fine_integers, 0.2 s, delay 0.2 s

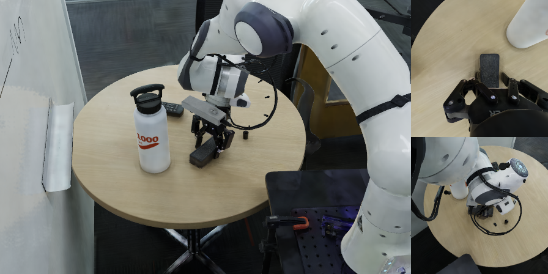R 458 342 14, -24 23 -94, 68 73 0, 68. Camera -588 398 1010, 74 -4 -67, -6 -100 -1
45832,34207,1357,-10376,-26203,-1790,6770

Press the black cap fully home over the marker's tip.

45696,34050,1983,-10379,-26178,-1776,6828
